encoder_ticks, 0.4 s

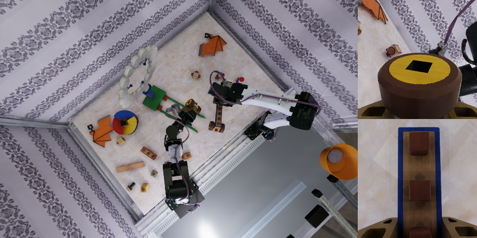R joints 23 91 60 -54 7 76, 269 -207 63, 11 -8 -99, -79 -61 -3, 31. L joints -31 117 47 69 46 -56, 331 -48 134, 20 -98 -3, -52 -13 84, 31. Camera 259 98 950, 9 -6 -99, -65 -76 -1
2311,3088,2733,1428,2123,2913,31,1701,3376,2579,2830,2570,1408,31

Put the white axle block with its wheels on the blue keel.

2214,3092,2834,1340,1860,2861,0,1691,3379,2604,2820,2582,1405,0
